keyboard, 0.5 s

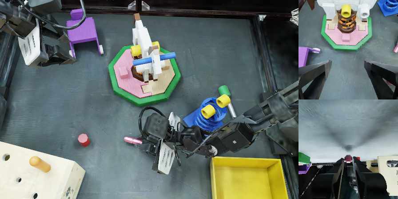R 2 671 196, -77 60 19, -26 -2 -97, 14. L -167 492 363, 62 76 20, 31 -1 -95, 50. Camera 699, 4 90 44, 100 -5 0

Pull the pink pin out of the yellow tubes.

R> d7 f5 s1 i1 q1 l1 x14
